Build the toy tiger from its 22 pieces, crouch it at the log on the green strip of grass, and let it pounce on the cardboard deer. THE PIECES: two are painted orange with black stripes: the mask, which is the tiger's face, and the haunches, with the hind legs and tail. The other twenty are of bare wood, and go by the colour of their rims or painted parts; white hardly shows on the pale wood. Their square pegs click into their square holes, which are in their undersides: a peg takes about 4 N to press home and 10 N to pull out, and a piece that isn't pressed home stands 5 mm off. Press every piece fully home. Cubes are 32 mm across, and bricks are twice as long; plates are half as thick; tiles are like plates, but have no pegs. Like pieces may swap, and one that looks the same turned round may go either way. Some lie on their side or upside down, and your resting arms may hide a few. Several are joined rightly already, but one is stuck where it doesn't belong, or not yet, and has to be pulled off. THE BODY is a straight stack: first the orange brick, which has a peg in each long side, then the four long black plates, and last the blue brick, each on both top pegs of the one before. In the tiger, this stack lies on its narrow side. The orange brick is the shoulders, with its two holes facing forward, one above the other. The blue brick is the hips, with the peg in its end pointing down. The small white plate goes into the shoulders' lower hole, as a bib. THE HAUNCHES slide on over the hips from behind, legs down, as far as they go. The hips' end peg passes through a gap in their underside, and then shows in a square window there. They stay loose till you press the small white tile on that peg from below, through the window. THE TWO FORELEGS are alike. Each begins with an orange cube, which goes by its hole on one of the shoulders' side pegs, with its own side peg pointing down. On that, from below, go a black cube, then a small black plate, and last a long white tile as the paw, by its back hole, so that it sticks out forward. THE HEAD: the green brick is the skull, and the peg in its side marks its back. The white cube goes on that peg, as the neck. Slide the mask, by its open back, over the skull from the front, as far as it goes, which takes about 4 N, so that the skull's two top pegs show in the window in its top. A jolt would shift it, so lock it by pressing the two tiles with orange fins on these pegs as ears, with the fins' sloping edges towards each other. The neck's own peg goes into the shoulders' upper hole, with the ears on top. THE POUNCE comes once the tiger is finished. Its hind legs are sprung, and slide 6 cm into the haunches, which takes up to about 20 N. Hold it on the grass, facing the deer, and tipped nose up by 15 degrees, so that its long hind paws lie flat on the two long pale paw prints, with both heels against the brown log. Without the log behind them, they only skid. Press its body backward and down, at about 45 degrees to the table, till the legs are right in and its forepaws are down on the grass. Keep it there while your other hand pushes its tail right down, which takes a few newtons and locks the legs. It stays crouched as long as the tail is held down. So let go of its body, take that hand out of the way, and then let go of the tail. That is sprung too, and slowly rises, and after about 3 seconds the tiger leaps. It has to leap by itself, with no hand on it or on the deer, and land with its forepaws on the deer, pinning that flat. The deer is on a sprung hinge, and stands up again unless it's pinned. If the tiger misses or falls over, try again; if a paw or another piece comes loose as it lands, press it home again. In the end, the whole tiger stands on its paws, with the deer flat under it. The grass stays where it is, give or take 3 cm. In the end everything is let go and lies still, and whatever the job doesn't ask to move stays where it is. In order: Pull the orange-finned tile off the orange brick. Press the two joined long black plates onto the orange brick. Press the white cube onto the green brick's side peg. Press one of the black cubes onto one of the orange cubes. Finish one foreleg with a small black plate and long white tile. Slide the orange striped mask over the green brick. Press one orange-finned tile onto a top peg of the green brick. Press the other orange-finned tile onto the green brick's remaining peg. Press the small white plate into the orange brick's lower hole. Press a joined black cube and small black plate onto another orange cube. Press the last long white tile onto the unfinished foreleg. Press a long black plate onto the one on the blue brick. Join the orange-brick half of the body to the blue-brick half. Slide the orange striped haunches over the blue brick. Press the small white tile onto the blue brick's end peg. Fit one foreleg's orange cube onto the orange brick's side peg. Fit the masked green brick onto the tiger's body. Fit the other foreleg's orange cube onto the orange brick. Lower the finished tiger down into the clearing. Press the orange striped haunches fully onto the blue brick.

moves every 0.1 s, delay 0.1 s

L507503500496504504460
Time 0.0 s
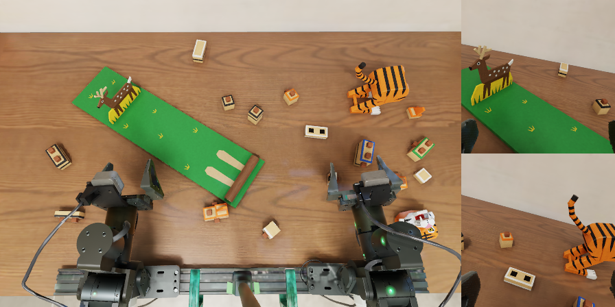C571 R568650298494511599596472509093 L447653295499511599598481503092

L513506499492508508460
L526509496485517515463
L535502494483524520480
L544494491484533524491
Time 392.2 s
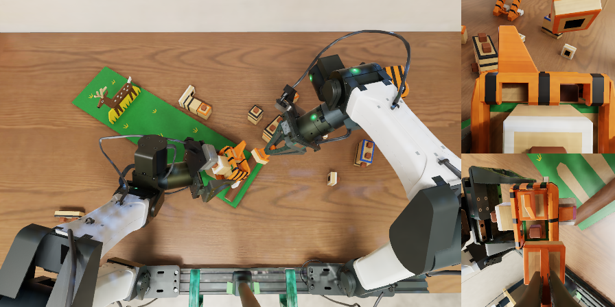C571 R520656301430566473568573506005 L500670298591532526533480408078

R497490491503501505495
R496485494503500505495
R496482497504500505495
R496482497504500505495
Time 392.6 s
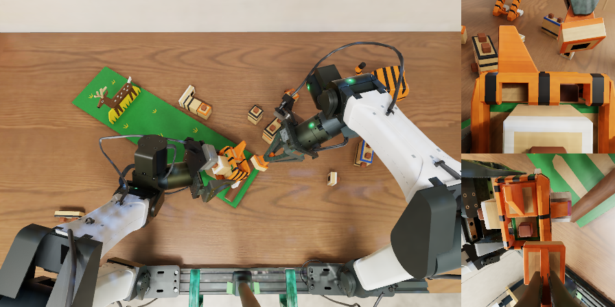C571 R520658300430566472567574504005 L500670298591532526533480408078

R497482498504500505495
R497483498504500504495
R497483498504500504495
R497483498504500504495
R497483498504500504495
R497483498504500504495
R497483498504500504495
R498485498504500504495
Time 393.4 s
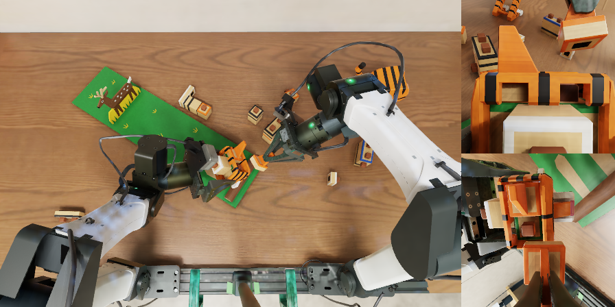C571 R520656299429565473566575505005 L500670298591532526533480408078

R498489499503500503495
R499494499
R500498500
hold
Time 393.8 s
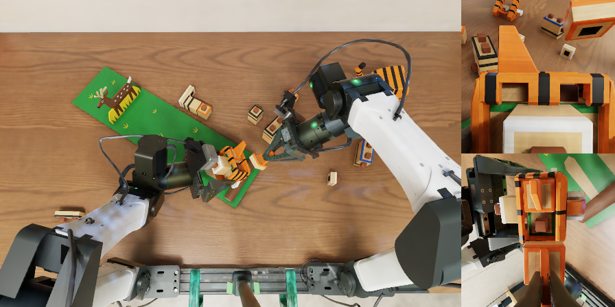C571 R519654299427564475565576507005 L500670298591532526533480408078

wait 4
L504499500
L508498500500500499490
L511496500
L511498500498498499490
L510497501498497500490
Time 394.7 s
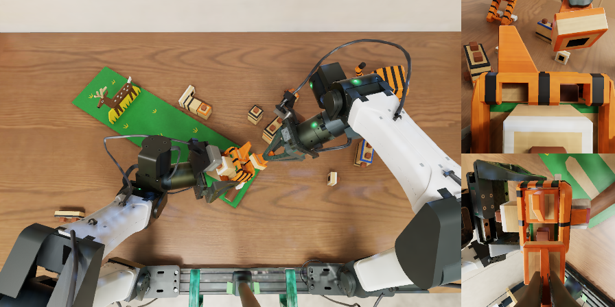C571 R519654299427564475564576507005 L504668297593529524530481406078

L509496501498496500490
L507496503498496501490
L506495505499496501490
L504496508499496501490
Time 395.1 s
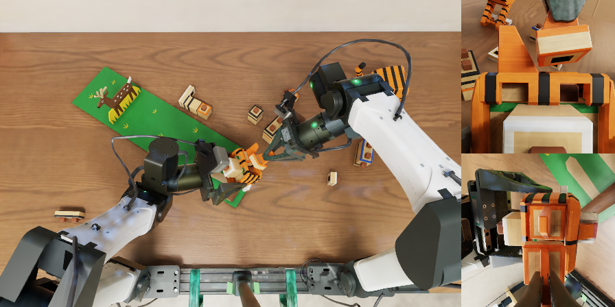C571 R519654299427564475564576507005 L507667295593528523529480407078

L503496510500496501490
R499500499 L503494512501496501490
L504491513502497500490
R499501498499500500495 L504489514503497500490
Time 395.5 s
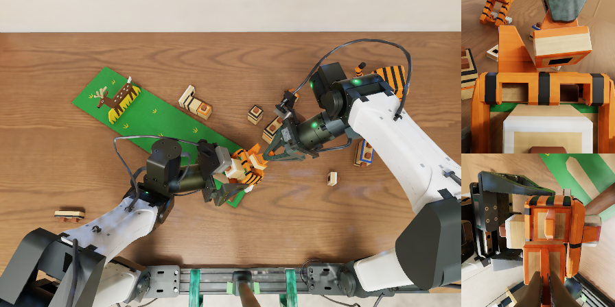C571 R519654299427564475564576507005 L508667295593529523530478407078

R499503497 L504487515503497500490
R499503497 L504487515504497500490
R499503497 L503488514504497500490
R499503497 L502489513504497500490
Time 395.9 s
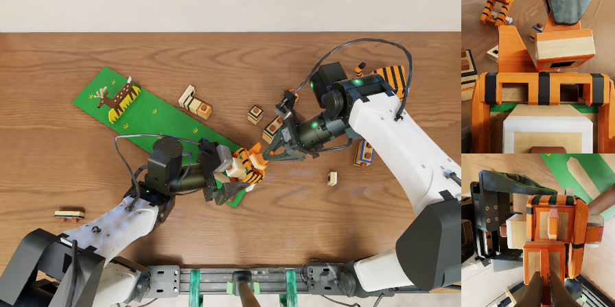C571 R519653299427564475564576508005 L509666295593530523531478407078

R499503497 L502489513504497499490
R499504497 L502490513503498499490
R499503498 L502491513503498500490
R499502499 L502491512503498500490
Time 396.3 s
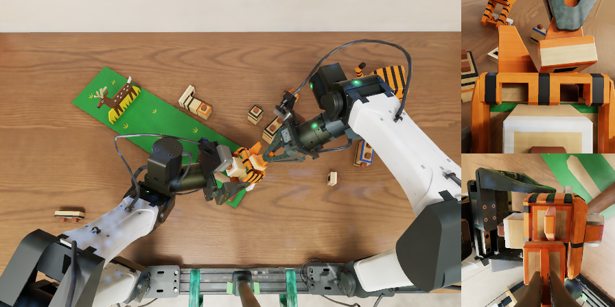C571 R519654298427564475564576507005 L509666296593529524531478407078

L502491512503498500490
L502491512503498500490
L502491512503498500490
L502490512504498500490
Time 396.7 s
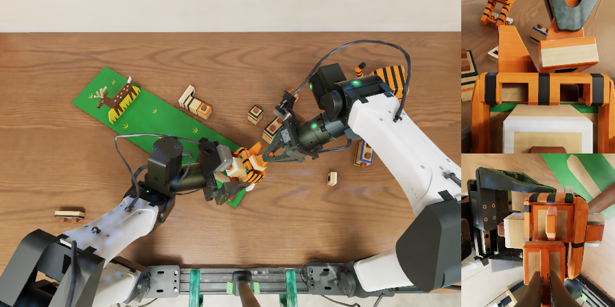C571 R519654298427564475564576507005 L509666295593530524531478408078

L502490513504498499490
L502490513504498499490
L502490512503498500490
L502490513504498500490
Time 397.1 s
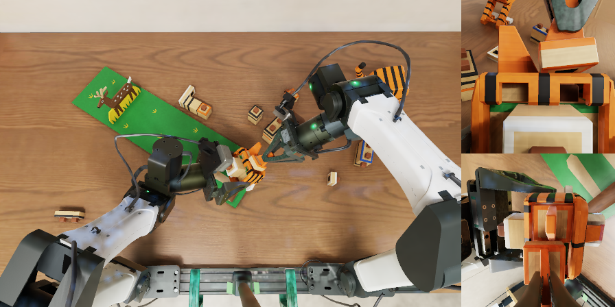C571 R519654298427563474564576507005 L509666295593530524531478408078

L502490513504498499490
L502490513504498499490
L502490513504498499490
L502490513504498499490
L502490513504498499490
L502490513504498500490
L502490513504498500490
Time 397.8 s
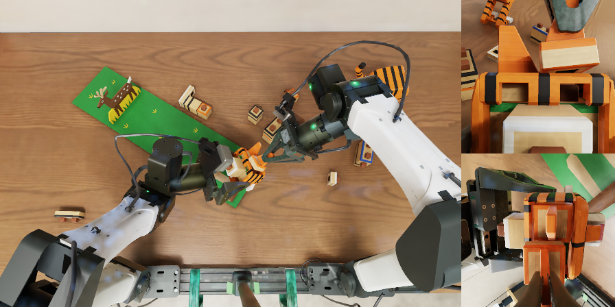C571 R519654298427563474564576507005 L509666296592530524531478408078

L502491511504498499490
L502491511504498499490
L502491511503498499490
L502491510503499499490
L502491510503499499490
R502502501499500499495 L501492511504498500490
R504503501500500498495 L500492512504497500490
R505505502500500497495 L499488513505497499490
R506507502500500496495 L498484513505497499490
R508511502499500494495 L498480514506497498490
R511515502499500492495 L498475514508498498490
R510515502499500493495 L499476514507499497490
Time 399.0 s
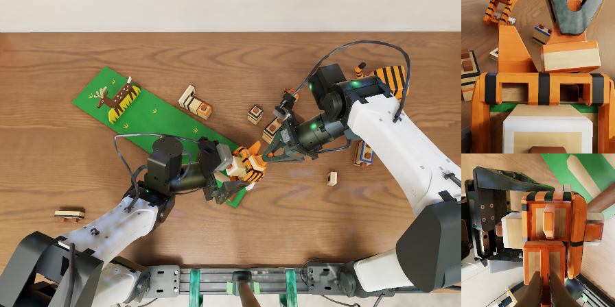C571 R519654298427564475564576507005 L508666296592530525532478408078

R510515502499500493495 L500477515508499497490
R509513506500500494495 L504477505507503496490
R509514510502501493495 L508473496508507495490
R509514510502500493495 L508472496505507496490
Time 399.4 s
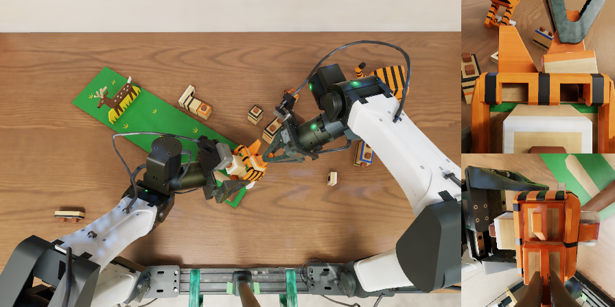C571 R519654298427564475564576507005 L508664296592529525532479408078

R509514509501500493495 L507472498503505498490
R510514509501500493495 L508471498502504499490
R510515509502500492495 L509470498501503500490
R509513509502500493495 L508472501500501501490
